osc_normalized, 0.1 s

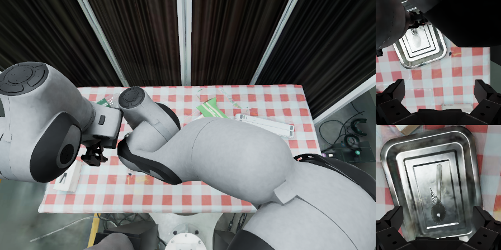R 425 171 118, 0 0 -100, -99 -17 0, 85. L 332 254 320, 1 0 -100, -100 -3 -1, 85. Camera 186 0 884, 38 5 -92, 12 -99 0

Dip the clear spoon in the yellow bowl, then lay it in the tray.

done
